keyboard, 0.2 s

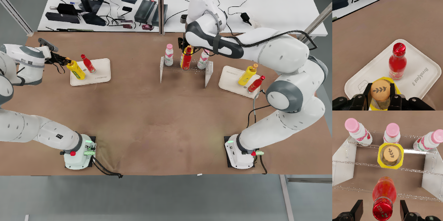R 144 799 687, -1 100 8, 100 0 3, 59. L -639 944 724, 34 80 49, 82 0 -58, 29. Camera 1158, 1 93 36, 100 -2 0

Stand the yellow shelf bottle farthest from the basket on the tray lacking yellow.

R> x1 L> x28
